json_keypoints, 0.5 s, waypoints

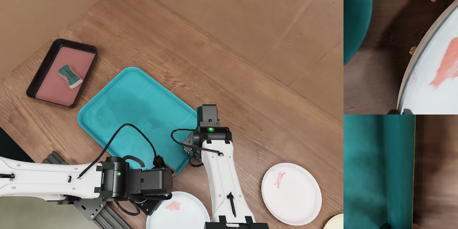R 334 46 17, -2 14 -99, 0 -99 -14, 11. L 133 41 60, 1 -38 -92, 2 -92 38, 4. Camera 167 7 761, 27 23 -93, 65 -76 0
{"right": {"points": [336.3, 29.6, 136.3, 333.7, 61.8, 19.7, 333.7, 30.8, 15.3]}, "left": {"points": [131.2, 86.6, 170.8, 133.1, 29.7, 64.5, 132.6, 51.8, 55.3]}}

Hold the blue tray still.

{"right": {"points": [336.3, 29.6, 136.3, 333.7, 56.2, 18.9, 333.7, 36.4, 16.1]}, "left": {"points": [124.3, 93.3, 148.8, 124.8, 40.2, 40.7, 123.9, 58.8, 33.4]}}
